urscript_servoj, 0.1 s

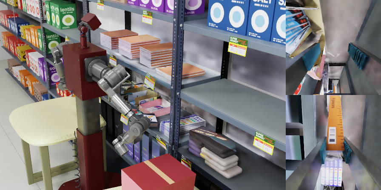R joints 120 -47 -41 91 -81 -95 -130, 287 -272 48, 95 32 -4, 3 2 100, 27. L joints 73 72 148 103 60 -43 9, 396 119 136, 96 -29 0, 0 1 100, 61. Camera -848 -1966 1091, 50 78 -38, 84 -54 0
servoj([2.0945, -0.8280, -0.7102, 1.5850, -1.4146, -1.6552, -2.2714]) # right
rq_move(162) # right
servoj([1.2805, 1.2623, 2.5806, 1.7930, 1.0395, -0.7438, 0.1556]) # left
rq_move(44) # left

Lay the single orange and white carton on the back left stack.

servoj([2.1017, -0.8089, -0.7059, 1.6327, -1.4282, -1.6573, -2.2976]) # right
rq_move(177) # right
rq_move(45) # left
